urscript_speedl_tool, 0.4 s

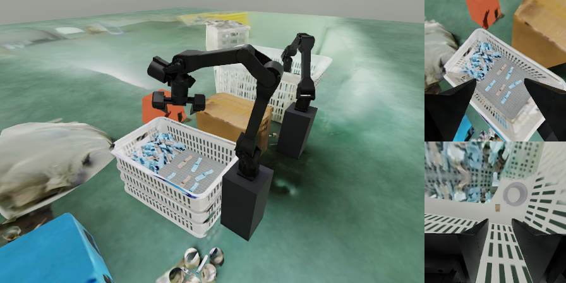R 527 589 1494, 7 99 11, 90 -2 -43, 40. L -130 395 727, -16 87 47, 99 12 11, 86. Camera 841, 0 59 80, 100 0 0

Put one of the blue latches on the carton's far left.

speedl(in_tool([0.035, -0.003, -0.268, 0.03, 0.11, 0.00]), a=5) # right
rq_move(136) # right
speedl(in_tool([-0.090, 0.031, 0.100, -0.47, -0.32, 0.80]), a=5) # left
rq_move(0) # left
